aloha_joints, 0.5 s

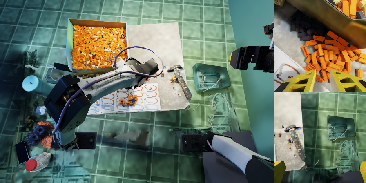R joints -12 77 98 -82 -6 -10, 278 -352 317, 49 -1 -87, -1 -100 0, 94. L joints -50 120 86 -57 -28 -95, 306 66 44, 35 32 -88, 70 -71 2, 18. Camera 60 -4 725, 25 2 -97, 2 -100 -1
[-0.872, 2.099, 1.496, -0.991, -0.494, -1.659, 0.19, -0.215, 1.341, 1.704, -1.432, -0.102, -0.179, 1.00]

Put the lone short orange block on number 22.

[-0.910, 2.334, 1.871, -1.215, -0.516, -1.774, 0.19, -0.215, 1.341, 1.704, -1.432, -0.102, -0.179, 1.00]
